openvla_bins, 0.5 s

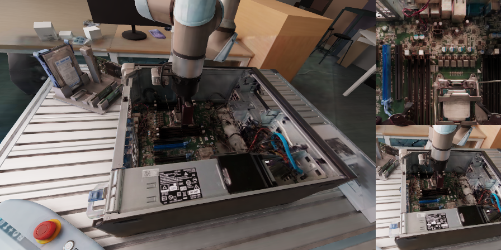R -23 -25 499, -12 67 73, -19 -74 64, 87. Camera 410, 13 -65 -75

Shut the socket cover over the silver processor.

124 131 131 128 128 128 255
